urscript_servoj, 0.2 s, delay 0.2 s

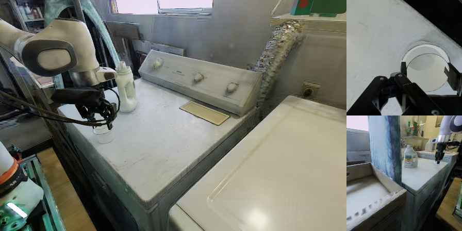R joints 6 -34 -12 -169 -9 136 -35, 312 -20 57, 0 0 -100, -61 80 0, 57. Camera 160 -595 424, 55 64 -53, 74 -67 -5
servoj([0.1061, -0.5890, -0.2055, -2.9421, -0.1619, 2.3776, -0.6090])
rq_move(88)

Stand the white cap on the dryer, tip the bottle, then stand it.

servoj([0.2270, -0.4458, -0.2607, -2.6596, -0.1448, 2.2512, -0.8453])
rq_move(205)
